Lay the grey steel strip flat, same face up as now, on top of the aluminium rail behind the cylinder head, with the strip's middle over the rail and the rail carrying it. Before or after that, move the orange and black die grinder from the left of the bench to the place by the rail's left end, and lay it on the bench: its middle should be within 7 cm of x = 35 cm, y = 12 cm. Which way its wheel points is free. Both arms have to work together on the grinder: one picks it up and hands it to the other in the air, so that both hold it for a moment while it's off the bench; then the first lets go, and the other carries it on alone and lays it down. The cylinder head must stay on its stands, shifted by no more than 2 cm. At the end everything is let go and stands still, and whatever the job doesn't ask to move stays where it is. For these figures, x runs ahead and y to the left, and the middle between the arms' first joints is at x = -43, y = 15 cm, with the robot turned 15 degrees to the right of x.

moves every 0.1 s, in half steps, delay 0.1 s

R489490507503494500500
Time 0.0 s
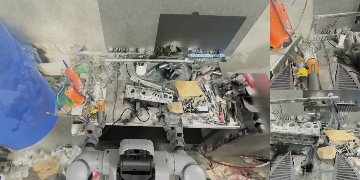C558 R570772364499538593600500501119e551723205 L440772370499535594600502500119e439720205

R479478516504488498500
R467460527508478499494
R456452534508472499494
R447444542511468499492
R442436545511466499495
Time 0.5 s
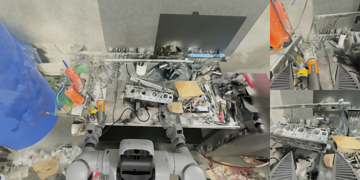C558 R562764370482533593598498520111e559731209 L440772370499535594600502500119e439720205

R435434547511464499492
R429434548514464499495
R432444545510470500491e574576577
R438458540507476501494e568566580
R441464537506478499500
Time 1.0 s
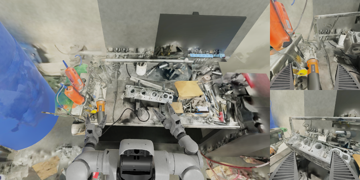C558 R546751380457526587589496545096e574749225 L440772370499535594600502500119e439720205

R438470534503480503495
R433474533500484503495
R432476529499484504500
R432478529499486504495
R430484531496488505495
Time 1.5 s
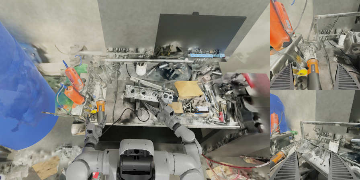C558 R530746387445524580582499557089e581761245 L440772370499535594600502500119e439720205

R432486529496490505500
R433488528496492505496e501526584
R431492526495494506495e495522581
R434496526493494505500
R433494528493494505500
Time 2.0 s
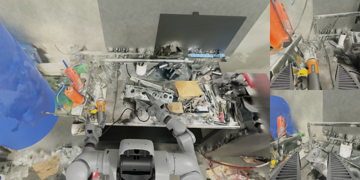C558 R513746393438526574578507562081e580767264 L440772370499535594600502500119e439720205

R430492528495494506500
R431490526495494506500
R433494525494494508491e471506569
R430494525492494506491e471502567
R433498528493496505500
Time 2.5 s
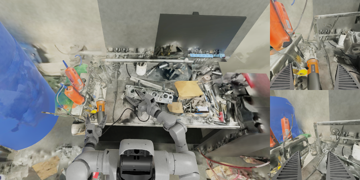C558 R496746399433528569574515565072e571770280 L440772370499535594600502500119e439720205

R431502526491498505500
R433508525489500507500
R434510526491500505500e451494540
R439520527487504503494e449492533
R437524523485508503494
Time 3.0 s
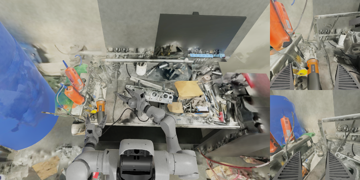C558 R480750405433532567574524563070e558769290 L440772370499535594600502500119e439720205

R435526519485508503500
R441534518483510502500e436486512
R447542521482514500500e440484510
R446538518482512500500
R449540515482514500500
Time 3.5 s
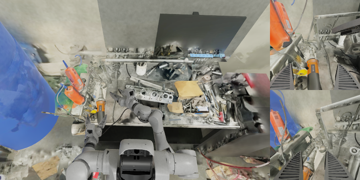C558 R466760410440542568580533551065e543766293 L440772370499535594600502500119e439720205

R449548515481516497500
R456546513483516499500e459482502
R457548511483516499500e466482506
R459550515481518497500
R459542512483514499500
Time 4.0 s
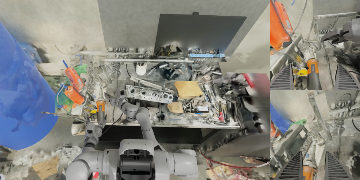C558 R456773413451555568587537532065e530760293 L440772370499535594600502500119e439720205

R463534511486514498495
R470532511487512497495e476480516
R470526508488510498500e485484518
R481516510493508499500
R481510505494506501500
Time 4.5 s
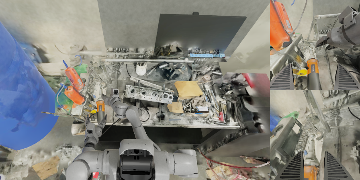C558 R449782416459563566590539519060e522755295 L440772370499535594600502500119e439720205

R483510504494504501500
R486510504496504499500
R492508506
R495506506498504499500e501498511
R496504505
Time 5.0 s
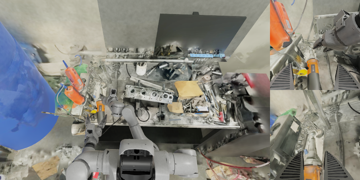C558 R446785416461566565591539515060e520753296 L440772370499535594600502500119e439720205

R495504503497502500500
R493506502
R490504502497504500500
R495504503
R495498503
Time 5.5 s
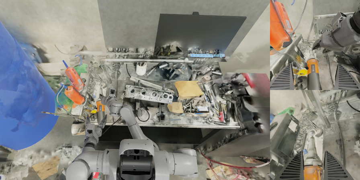C558 R445787417463567564591539512060e519752297 L440772370499535594600502500119e439720205

R497496503e506502508
R497496500e506502508
hold
hold
hold
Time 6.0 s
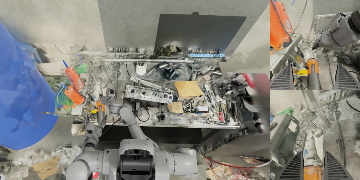C558 R445786417463567564591539512060e520751300 L440772370499535594600502500119e439720205

R491512508494496501500
R484528516488494498500
R477542528484492497500
R470548533481492497500
R474546538483494499500
R477542540486494498500
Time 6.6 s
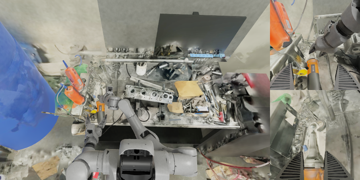C558 R438798422460576551591539513060e520745312 L440772370499535594600502500119e439720205

R479538537490496500500
R482532537494498498500
R484526526
R492518525
R493512515
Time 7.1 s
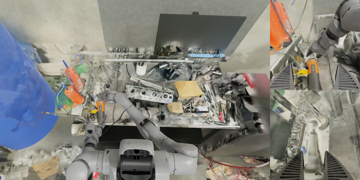C558 R433807428460579546591539513060e520736324 L440772370499535594600502500119e439720205

R495506512
R496500507500500503460
R497498503500500503460e508502506
R499498502500500500460
R500498500500500500460
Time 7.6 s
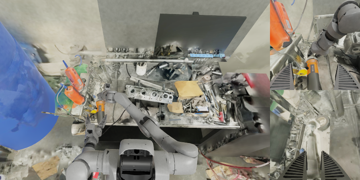C558 R433808429460579546591539513040e520734326 L440772370499535594600502500119e439720205

R500498500499500502460
R500498500499500502460
R497500500
hold
hold
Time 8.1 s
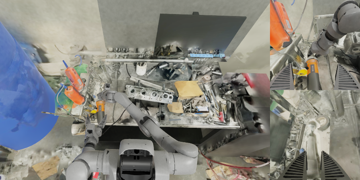C558 R433808429460579546591539513040e520734326 L440772370499535594600502500119e439720205

hold
hold
R505480494505500504490 L502494501497504500500
R513462487508498506490 L505488504496508499500
R518448481511496509490 L508486506493512499500
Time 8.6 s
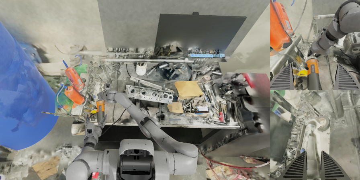C558 R434804429458577548590540515040e523739325 L441771370502536593600502498119e438721206

R525442476514494509490 L508484506491514498500
R522456479511494506490e551550483 L508486506494512498500
R522458479512494507490e554546485 L508486506493512499500
R529446480516494508490 L508484506491512498500
R532438480518494510490 L511480509493514499500e463530526
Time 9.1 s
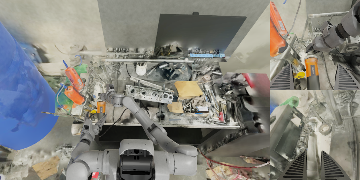C558 R439790423450568554586544525040e535752318 L442767371512542590599500487119e432725209

R532440474519492511490 L511476509491516498494e452542538
R533440476523492514490 L512476510490520500494
R529452480521494512490 L512478510493516499500
R532454480525494513490e556538448 L513472513491518498500
R536446475528492516490e571538439 L511468512488522498500
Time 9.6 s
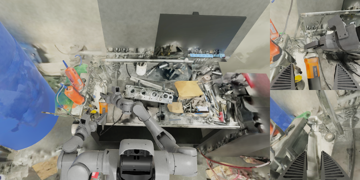C558 R445777416438551560578547541040e550762309 L444762372525549583596496473113e421735221

R533466488518498510490 L506474515494514501500e433526569
R536468494521498509490 L504474517494514501494e424506570
R540454489530496514490 L504474511490518500495
R547448481534494518490 L500468513489520501495
R545448477533494520490 L497470513490520502500e399422559
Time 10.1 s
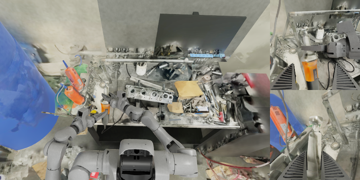C558 R452766410429529564569546556040e565768298 L447755375540555574590491458107e403738239

R537452474522492524490 L497480510490516502500
R531454479512492526490 L502480510493512502500
R526458490508494522490 L498486509496508502500e460438514
R518460497495496525490 L496492505496508502500e465430502
R516462500486494530490 L506490502494510501500
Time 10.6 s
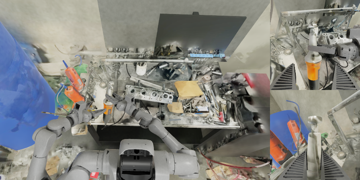C558 R459760404421511561557552564040e577769288 L447751377546559566586489450105e388724247

R513462503479494532490 L503490503496508499500
R512464507477494531490e481504497 L502490504e483450502
R508468506476494529490e477504502 L499492504e488448490
R502470501477494528490
R500474500485494521490
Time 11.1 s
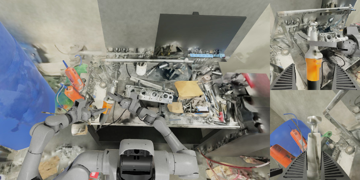C558 R461755405417505555539575553039e576769288 L448750377549561563584487447105e384713247

R505472504487496518490 L500496503e494462492
R505470504485496521490 L499496504e492452491
R503472505489498517490 L501506498
R502474504491498514490 L501500498
R503474503490496515490 L502498501e495466496
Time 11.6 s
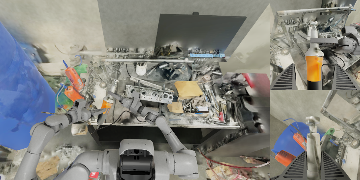C558 R462754405415502552530584545039e574769289 L447750377549560563584487447105e384708245

R503474505493498515490 Le494460495
R502472504495498512490
R500470503498498509490
R502474504499500507490 L500496503
R503476505501500506490 L500496503
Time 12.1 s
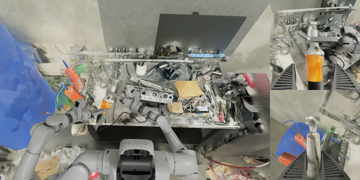C558 R462754405414501551525588541039e574769289 L448750377549560563584487447105e383704245

R502476504502500507490
R500480503
R500488503
R502494501
R500496500
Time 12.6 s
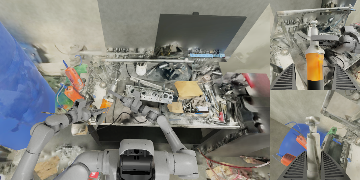C558 R463751406414498551523588542039e573769289 L448750377549560563584487447105e383703245

hold
hold
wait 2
L509514510
L517528520500498500500
L528542531501496498500
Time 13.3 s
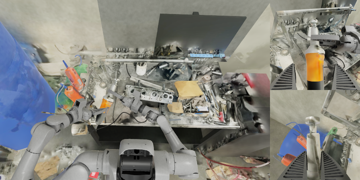C558 R463751406414498551523588542039e573769290 L449752379548560563584487448105e383704247

L533546538503496500500
L534540541
L532534542503498500500
L525526536
L520518529
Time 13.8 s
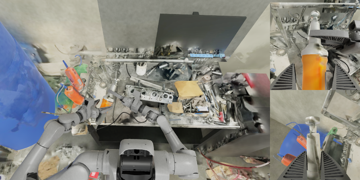C558 R463751406414498551522588542039e573769290 L457763388547559565586486450105e380704256

L513512521
L508508515
L504504508502500501460
L499502504502500501460
L500502503502500501460
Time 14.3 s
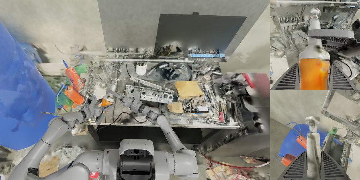C558 R463751406414498551522588542039e573769290 L459765391547559566586487450077e379703261

L502502501502502501460
L500502500500502500460
L500502500500500500460
hold
hold
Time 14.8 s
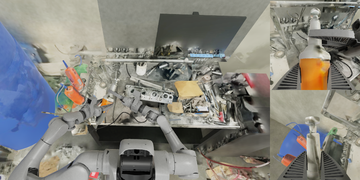C558 R463751406414498551522588542039e573769290 L459765391547559566586487450077e379703261

hold
hold
R500500500500500500533
R500500500500500500533
R500500500498500499531
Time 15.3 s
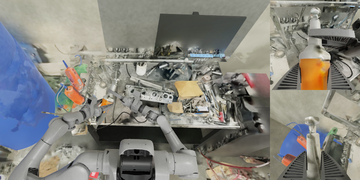C558 R462748405414496550520588543064e573769290 L459766391547559566586487450077e379704261

R503518505498502496507 L499494502
R503514503 L500494500
R503514503 L500496500
R502512501
R518506491
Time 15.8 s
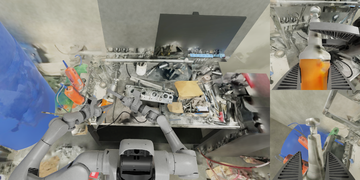C558 R463749406414497551522588542070e575769289 L459765391547559566586487450077e379703261

R534498481
R550488468 L502502510497498503490
R556488461500498497500 L503508518496496505490
R541496466 L503508518496498505490
R541498466499500494500 L504512527495494506490
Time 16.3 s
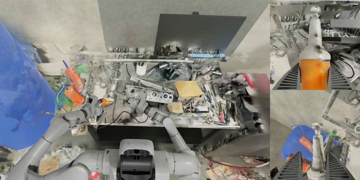C558 R474747401414498551524587543070e582768283 L459766393545561565587488452077e378700267

R555494465501500493500 L506518539492490509490
R558496462500500490500 L509514546494490511490
R559502463503500484500 L509510562495490512490
R563504464505502481500 L509520570491486514490e518450619
R561506467505502481500e545478467 L508520572492486516490
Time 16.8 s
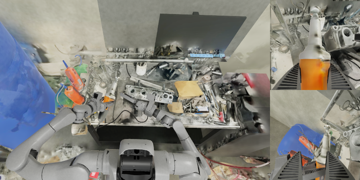C558 R490745395416505554534582545070e594764277 L461776400533572561592491461077e378694284

R558510468505500478500 L506504590494486516490e514574634
R561510467505500475500 L497490622496482520490e526616654
R557510469504502477500 L511502621492486522490e539622675
R558512468505502478500 L542506628489492522490e558608699
R561512467505502478500 L565504635490500525490e577582714
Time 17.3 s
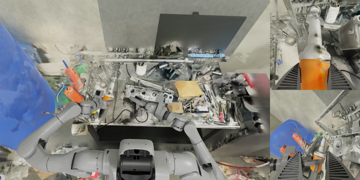C558 R507745390420518558551571548070e605757270 L454786409521579558596493474077e382703302

R555512468504500477500 L573502634490506525490e585550711
R554512467504500477500 L573500631491510524490e590518695
R560510469505502475500 L560500625493508520490e591494666
R555512468504502480500 L540492609498506514490e575480619
R557514469505500478500 L520498589500502510490
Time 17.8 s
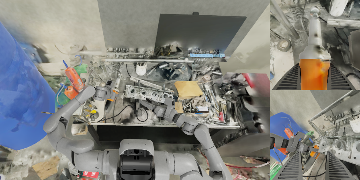C558 R523745384427530562566556551070e612749262 L465794431511586550596503473076e396712332

R563514471506502477500 L513520568494502508490
R557512472505502478500 L516532552492502506490
R558512470502502478500 L518524554495502503490e552468553
R564512473504504477500 L516524555495502503490e553460552
R560514475505504478500 L513508566
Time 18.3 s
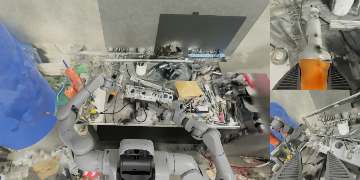C558 R540746379437540566577538551070e614745254 L468804443508590543595505471076e410708346

R559518473502504478500 L513496576
R563520471501504477500 L520508561
R560522475499504479500 L520506558
R557530475498506480506e497474451 L516500552
R560536475497510482506e496468445 L516498550504500501490
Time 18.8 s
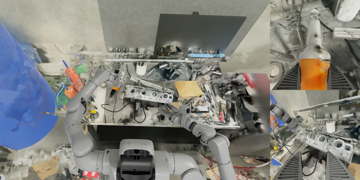C558 R556750374449549570585521548073e613742245 L471806457507590543596506471076e423703355

R554538472496510483500 L514496548
R552544475493510484507 L512494541
R550550477490512484506 L510494535
R551550480490512484500e503468466 L509492533
R545556480487514487508e507464470 L507492526506498499490
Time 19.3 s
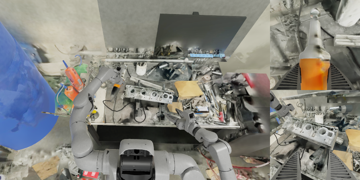C558 R570761369464560572592510538080e612737236 L473807464507590544596507471076e432700359

R539562481486514488507 L503490521
R528562479485512493500 L500494518e510488503
R528564479485514493508 L498498512e512488505
R528568479482516493508e516478500 L501490514
R524566481482514493505e522474505 L501488514
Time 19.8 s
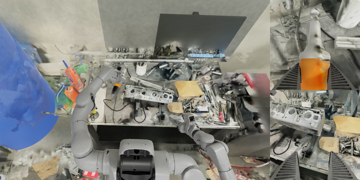C558 R581775366480570568597505523093e613733234 L474807466507589545596507472076e435698360

R521562484484512494507 L498492509
R517554486487512497506 L498494509
R515542489490510497500 L498494509
R506528492493506499500 L496496507
R504522495496504499505e511490506 L499496504
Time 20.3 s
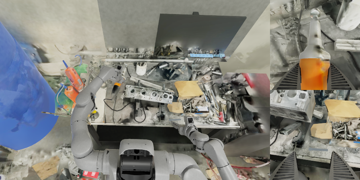C558 R587787363490578562599502513098e616730236 L474806467507589546596507472076e435698360

R503522497496504499505e511490506
R502524491493504499500
R499518492494504501500
R499514494
R495512496497502500500
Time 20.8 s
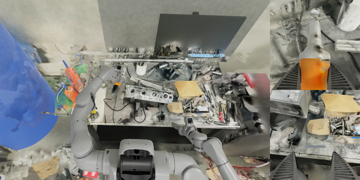C558 R588791363494580560600501510102e618729237 L474806468507588546596507472076e435697360

R500512497
R497510497497502500500
R500510497
R497508497496502502500
R496506499
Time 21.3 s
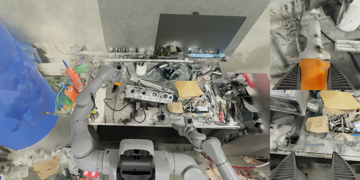C558 R590793362496581558600500507102e618729238 L474806468507588546596507472076e435697360

R493504499
R491502498
R493502499
R493502499
R493502499
R493502499
R496500499
